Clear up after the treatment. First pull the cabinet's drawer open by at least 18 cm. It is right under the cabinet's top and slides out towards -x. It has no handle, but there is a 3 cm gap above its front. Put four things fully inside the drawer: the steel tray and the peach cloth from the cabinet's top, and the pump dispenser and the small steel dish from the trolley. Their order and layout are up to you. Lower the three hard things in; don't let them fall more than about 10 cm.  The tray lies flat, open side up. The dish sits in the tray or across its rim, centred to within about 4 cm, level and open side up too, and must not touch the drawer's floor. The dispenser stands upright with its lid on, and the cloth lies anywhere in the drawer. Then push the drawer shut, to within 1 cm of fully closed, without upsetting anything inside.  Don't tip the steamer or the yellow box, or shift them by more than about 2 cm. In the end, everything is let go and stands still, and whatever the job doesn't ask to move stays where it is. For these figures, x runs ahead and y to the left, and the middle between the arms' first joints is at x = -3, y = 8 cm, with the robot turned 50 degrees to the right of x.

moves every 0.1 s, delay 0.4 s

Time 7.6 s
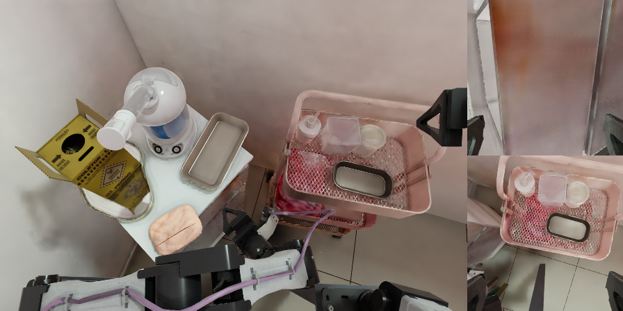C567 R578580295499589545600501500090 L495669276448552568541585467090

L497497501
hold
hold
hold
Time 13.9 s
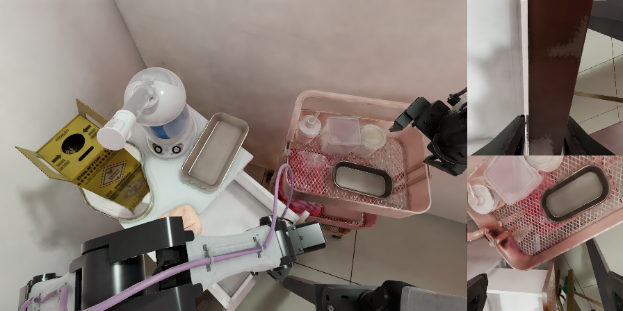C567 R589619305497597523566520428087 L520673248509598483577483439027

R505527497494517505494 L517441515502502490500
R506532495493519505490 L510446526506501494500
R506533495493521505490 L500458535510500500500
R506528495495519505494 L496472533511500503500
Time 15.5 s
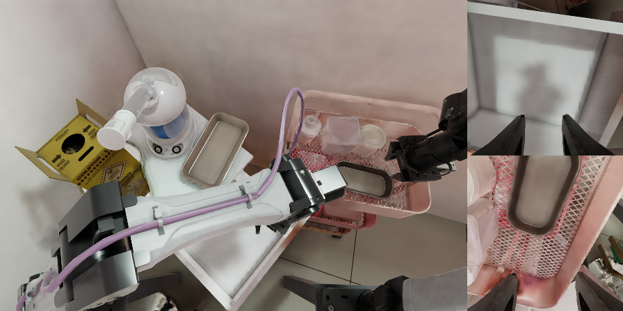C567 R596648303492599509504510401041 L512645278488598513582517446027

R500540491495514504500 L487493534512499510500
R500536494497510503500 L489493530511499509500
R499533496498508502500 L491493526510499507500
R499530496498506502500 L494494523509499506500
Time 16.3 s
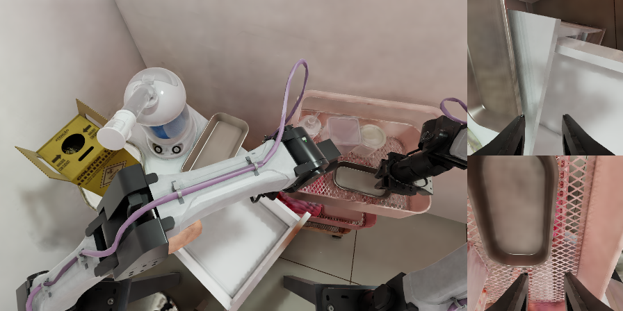C567 R598669300488599504477502403026 L503641298465588533577547457027

R496515492496502502500 L501499510504500501500
R495516490496502502500 L501500511504499501500
R496515490496502502500 L501500511504499501500
R496514491497501502500 L501500510504499501500
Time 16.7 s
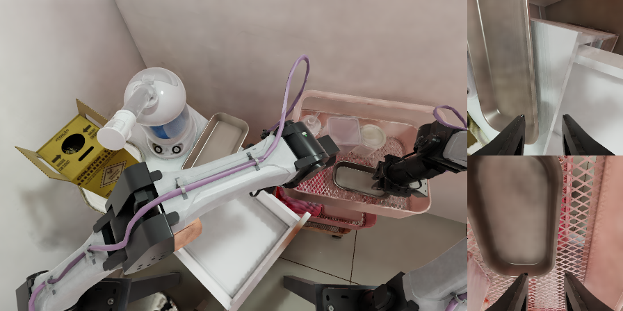C567 R598674301488599506475503403026 L501640302460584536575552460027

R496512491496501502500 L502499509503500500500
R495510491496501502500 L503499506503500499500
R495507490496501502500 L504500505
R496506491496501502500 L505501504
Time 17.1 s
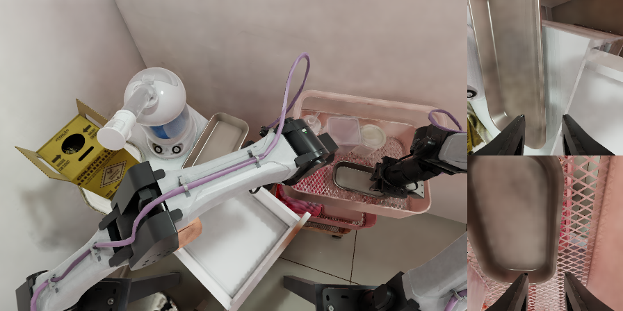C567 R598677301488599506475503403026 L500640304458582538574556462027

R496505490496501502500 L505501503
R496505490496501502500 L505501503
R496505491496501502500 L505501503
R496503492497501502500 L505501503
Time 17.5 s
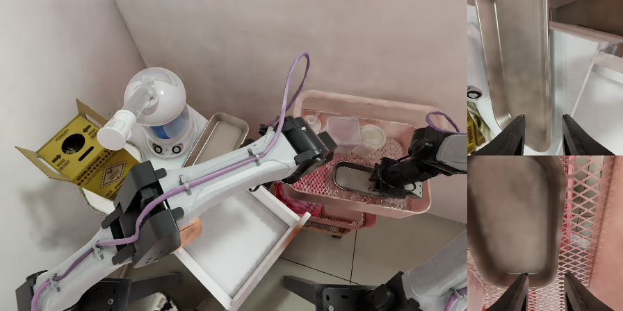C567 R599678301488599506475503403026 L500639305456581539573557464027

R497502493497501501500 L505501502
R497500495 L504501502
R499500497 L503501501
hold
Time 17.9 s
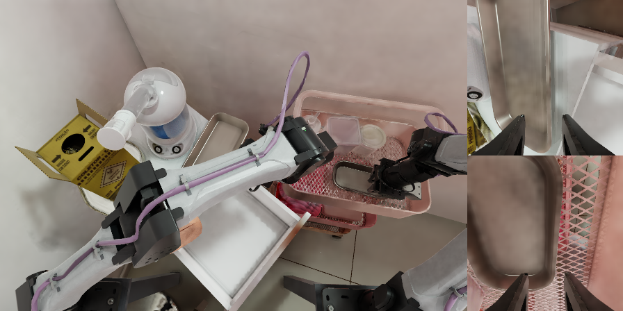C567 R598679300488599505474502403026 L500639305456581540574557464027

hold
hold
hold
R502509501 L498507506
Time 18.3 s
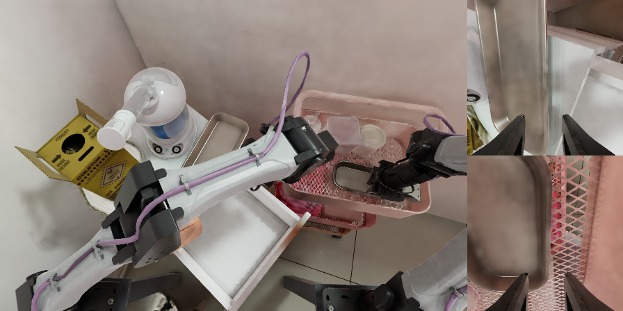C567 R597680299487599503473499404026 L501639306458581540575556464027

R504518502501501500500 L496514513
R504526503 L493521518
R505528507 L488526519
R505525512504501498500 L487527515
R505522515505501497500 L489525512
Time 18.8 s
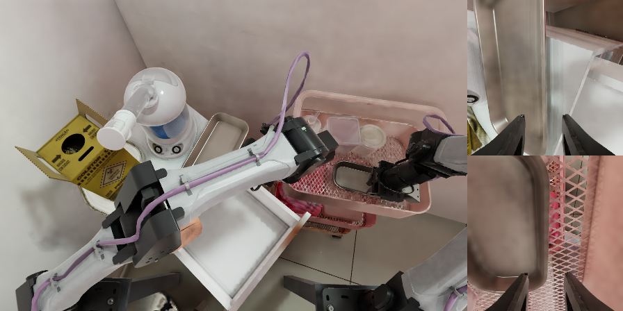C567 R597681298486599502473498404026 L501640307458581541575556465027

R506517517506501497500 L494518510
R505515513505501498500 L496513509
R502511508 L499505507
R500508504 L500502503
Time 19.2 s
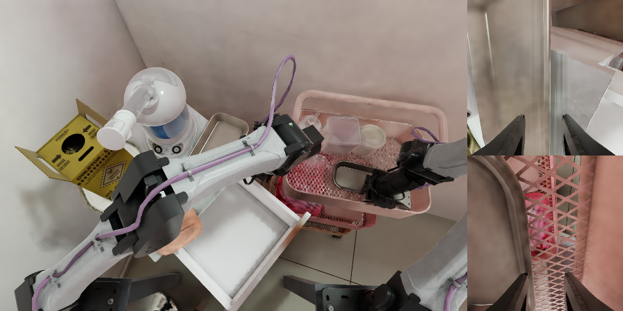C567 R596690295485599499472495404026 L497648312456581539575557466027

R500504503501500500474 L499503501499501498473
R500503503500500500474 L499503500498500497473
R500503502500500500489 L499501499498500498491
R499503501500500500490 L500500498497500497500
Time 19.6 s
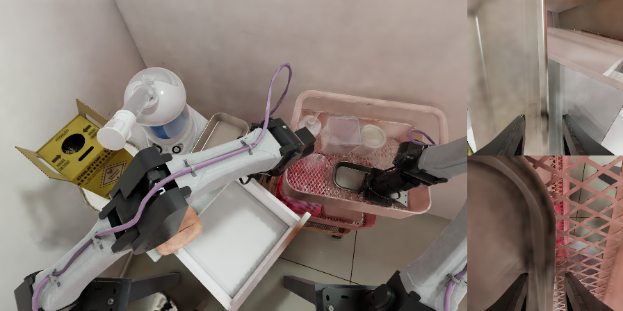C567 R598694298487599503471499404026 L495651314456580541573559465027

R499503501500500500490 L500500498497500497500
R499503500 L500500498497500497500
R500494500 L501494497497500497496
R501485499 L502487496497499498496
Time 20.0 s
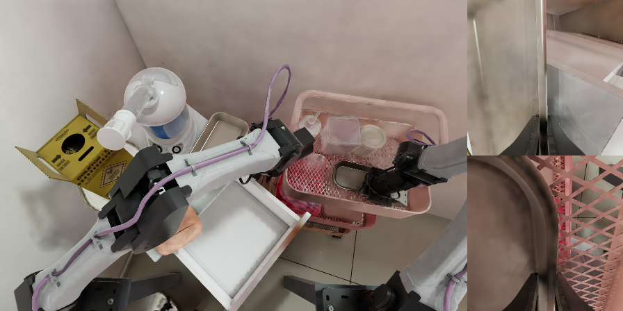C567 R598694299487599504471500404011 L495652315456579543573559465005

R502472499 L503479494
R503460498501500500490 L505470491
R502452498503499499491 L506463484
R500451495505499498494 L505458477
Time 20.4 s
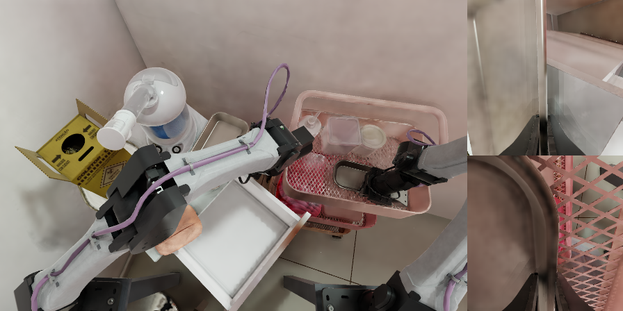C567 R598694299487599504471500404011 L495652315457580542574558465005

R497458491505499498500 L503462476501501503496
R497463495507499498500 L503466479502501502496
R502466506509499497500 L502467485
R505470511510499496498 L501466492503499500496
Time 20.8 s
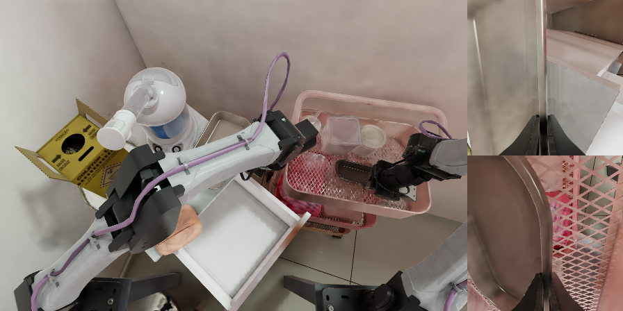C567 R599683301488599509471505404003 L497648314459583539576554464005

R505476512509498496498 L501466495504499499496
R503479510509498497498 L500468497504500499496
R503480510509498497498 L497475496503500501496
R503479511509498497498 L497476497503500501496
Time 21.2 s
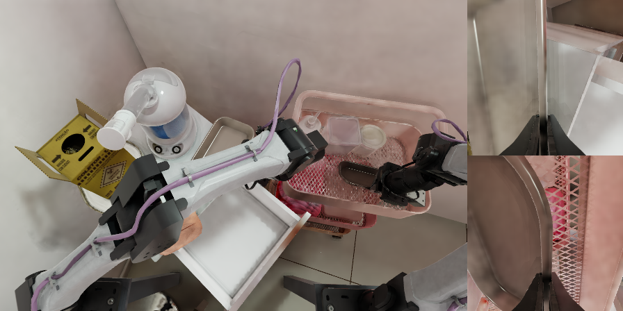C567 R597674297489599511470507405003 L499645308458582538574556462005

R505478513510498496498 L497476497503500501496
R505478514510498496498 L498476498504500500496
R505480513510498497498 L498476498504500500496
R505483514509498497498 L499477499504500500496
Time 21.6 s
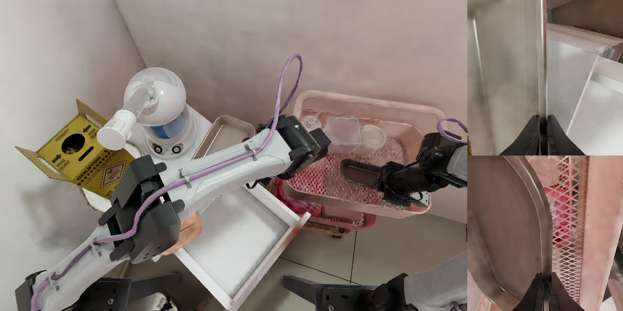C567 R597671296489599513470509405003 L499643308458583538575555462005

R505485514508498497498 L499482500503501500496
R505487513508498497498 L500490501
R506487513508499497498 L499497502
R506487513508499497498 L499501502
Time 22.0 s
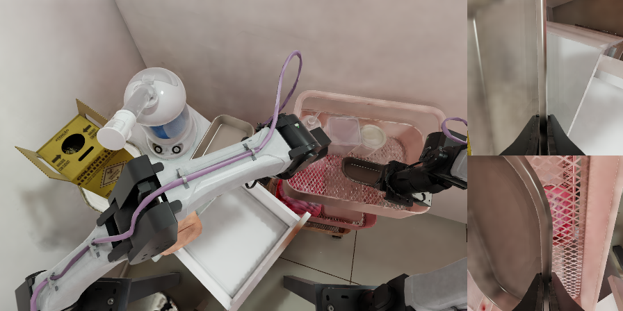C567 R596668296490598516470513405003 L499641307458582538575555463005

R506486514507498497498 L500503501
R506488513507498497498 L500503501
R505492510505499498498 L500503500
R503497506503499499498 L500503500
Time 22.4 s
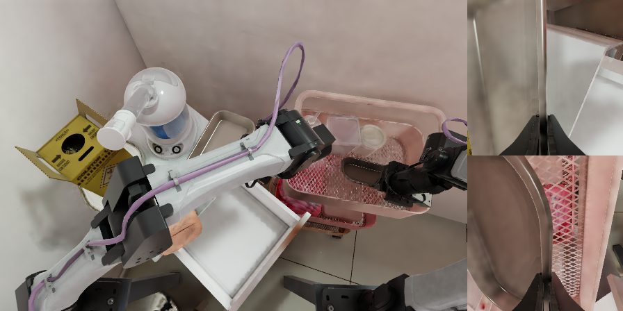C567 R596668296490598516470513405003 L499636307458582540575556464005

R502499503 L500503500
R501499502 L500503500
L500503500
L500503500
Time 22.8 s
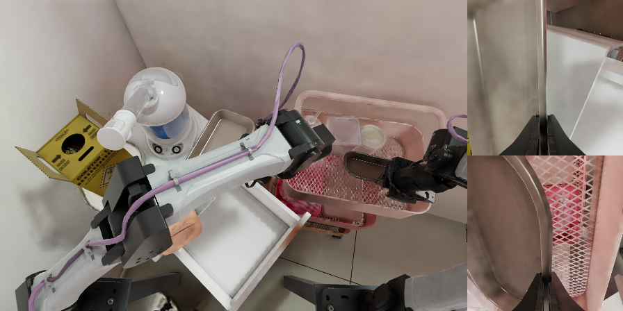C567 R597665299492597522472519406003 L498636307458581540575556464005

L500503500
L501502500
hold
hold
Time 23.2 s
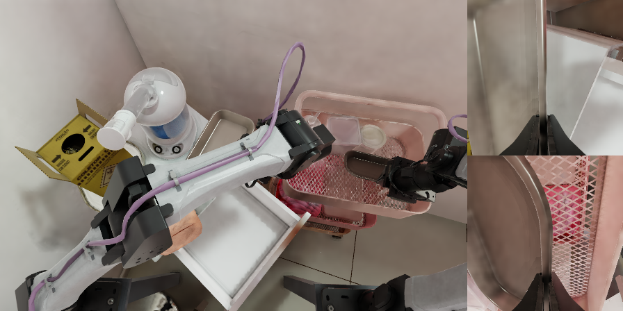C567 R597665299492597522472519406003 L498636307458581540575556464005

hold
hold
hold
hold
hold
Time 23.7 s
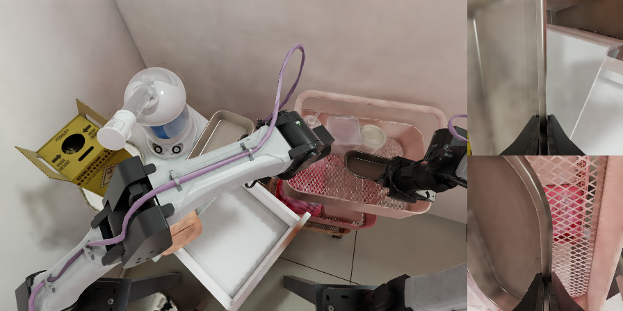C567 R597665299492597522472519406003 L498637307458581540574556464005

L503501491500501500496
L505502481499502499496
L508503468499505498496
L510501458498505497496
L512495460499504494496
L515494460499503492496
L512497459498503492496
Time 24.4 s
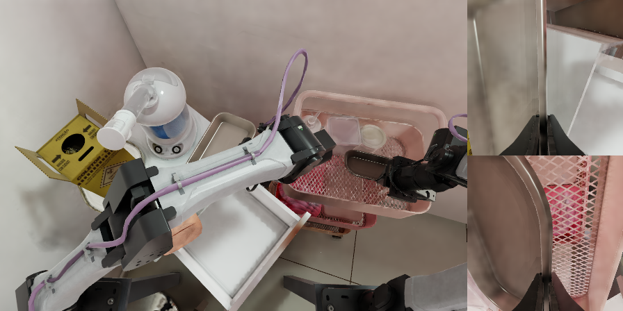C567 R597665300492597523472520406003 L499638304458581540573557462005

L510500458497502493496
L510501455496503493496
L511501454496503493496
L510500456496502494496
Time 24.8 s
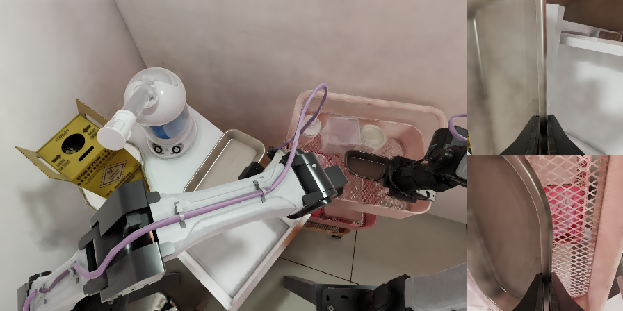C567 R597665300492597523472520406003 L503639291462582544569556455005

L510500456496502494496
L509501455496502494496
L506501457496502495496
L506508459495502494496
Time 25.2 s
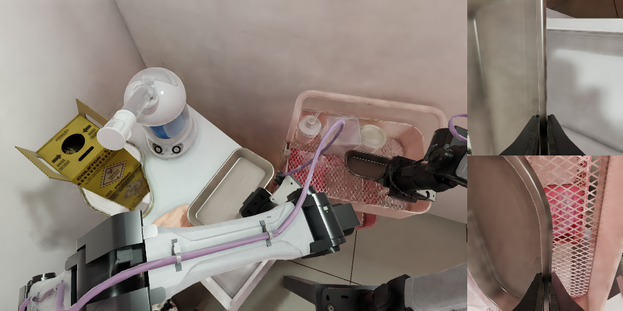C567 R597665300492597523472520406003 L506639278468584545568553449005

L505515461495501494496
L504521464495501494496
L502530475495499495496
L501538485495498494496
